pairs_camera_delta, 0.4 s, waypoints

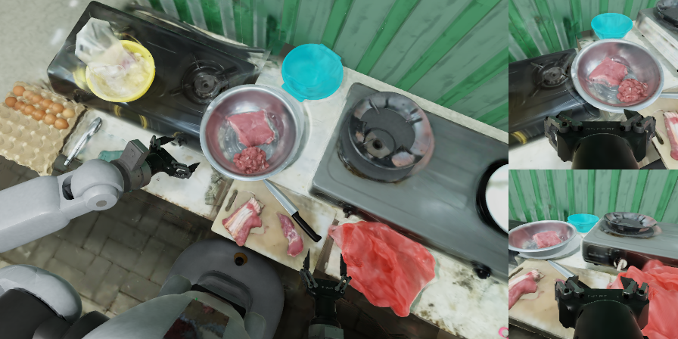R 191 225 825, 15 -75 65, 99 14 -7, 83. L -190 -54 866, 43 -29 86, 73 67 -13, 102. Camera 988, 0 -22 -97

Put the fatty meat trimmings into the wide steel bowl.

R: position x=-15 y=-4 z=+13 rotation rx=-6.4 ry=-1.0 rz=-6.7 grip=-15 | L: position x=+38 y=+47 z=-1 rotation rx=-5.8 ry=-5.9 rz=+2.8
